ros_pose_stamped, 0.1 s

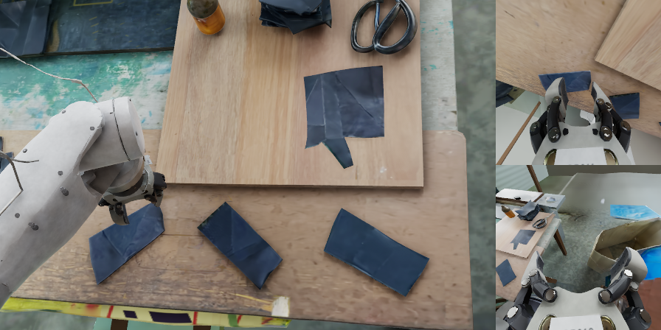R 453 -354 283, 93 23 -28, 24 -97 -1, 126. L 422 402 37, -5 17 -98, 36 -92 -18, 45. Camera 165 5 885, 34 24 -91, 8 -97 -23
right_pose: {position: {x: 0.4528, y: -0.3541, z: 0.2832}, orientation: {x: -0.795, y: -0.095, z: -0.594, w: 0.077}}
right_gripper: {position: 0.1262}
left_pose: {position: {x: 0.4218, y: 0.4019, z: 0.0365}, orientation: {x: -0.979, y: -0.185, z: 0.007, w: 0.091}}
left_gripper: {position: 0.0451}

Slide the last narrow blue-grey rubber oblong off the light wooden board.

left_pose: {position: {x: 0.4276, y: 0.3994, z: 0.0382}, orientation: {x: -0.977, y: -0.189, z: 0.014, w: 0.102}}
left_gripper: {position: 0.0453}
